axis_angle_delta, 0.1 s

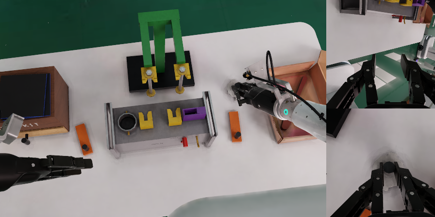R 649 -246 41, 59 26 -76, 41 -91 0, 18. L 384 198 278, 12 -68 -72, 13 -71 69, 43. Camera 253 27 980, 34 -3 -94, -8 -100 0

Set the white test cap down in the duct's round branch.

right position: -0.1 -0.1 0.5; gripper: 0.0
left position: 0.0 0.0 0.0; rotation: -0.10 -0.26 0.96 0.1; gripper: 4.3
